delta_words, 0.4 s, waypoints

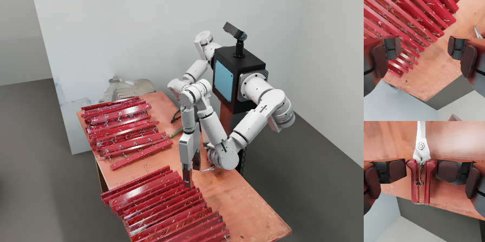R 191 1272 1368, 16 88 -45, -26 48 84, 26. L 51 1094 1129, 7 100 5, 38 -7 92, 102. Camera 1298, 0 56 83, 100 0 0

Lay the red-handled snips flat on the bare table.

R up 4 tipaway 0 open 15 L tipaway 0
